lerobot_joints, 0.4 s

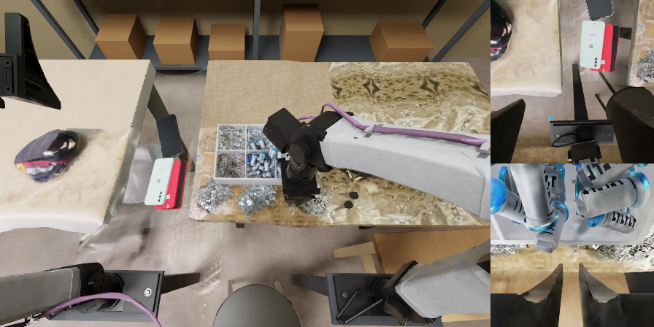R joints 38 102 62 -50 1 37, 204 -116 34, 2 -1 -100, 2 -100 1, 16. L joints 11 86 110 -86 6 10, 279 339 317, 47 -1 -88, -2 -100 0, 87. Camera 50 -3 571, 43 1 -90, 1 -100 -1
{"right_j1.pos": 38.2, "right_j2.pos": 101.7, "right_j3.pos": 61.9, "right_j4.pos": -49.8, "right_j5.pos": 1.1, "right_j6.pos": 36.7, "right_grip.pos": 18, "left_j1.pos": 10.9, "left_j2.pos": 85.8, "left_j3.pos": 109.9, "left_j4.pos": -86.5, "left_j5.pos": 6.0, "left_j6.pos": 10.4, "left_grip.pos": 100}

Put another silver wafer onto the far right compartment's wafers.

{"right_j1.pos": 38.6, "right_j2.pos": 103.0, "right_j3.pos": 60.3, "right_j4.pos": -47.0, "right_j5.pos": 1.6, "right_j6.pos": 33.5, "right_grip.pos": 18, "left_j1.pos": 10.9, "left_j2.pos": 85.8, "left_j3.pos": 109.9, "left_j4.pos": -86.5, "left_j5.pos": 6.0, "left_j6.pos": 10.4, "left_grip.pos": 100}
